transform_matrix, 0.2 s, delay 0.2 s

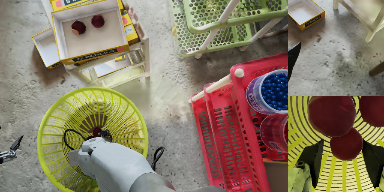R 379 -35 313, 9 10 -99, 97 23 11, 41. L 409 307 407, 76 -27 -59, -30 -95 5, 92. Camera 441 -205 1160, 14 3 -99, 1 -100 -3
right matrix: -0.235 0.968 0.091 0.379 0.969 0.226 0.099 -0.035 0.075 0.111 -0.991 0.313; gripper: 0.041
left matrix: 0.574 -0.296 0.764 0.409 -0.135 -0.954 -0.268 0.307 0.808 0.050 -0.587 0.407; gripper: 0.092

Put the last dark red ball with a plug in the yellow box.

right matrix: -0.236 0.967 0.096 0.382 0.969 0.226 0.100 -0.034 0.075 0.116 -0.990 0.311; gripper: 0.030
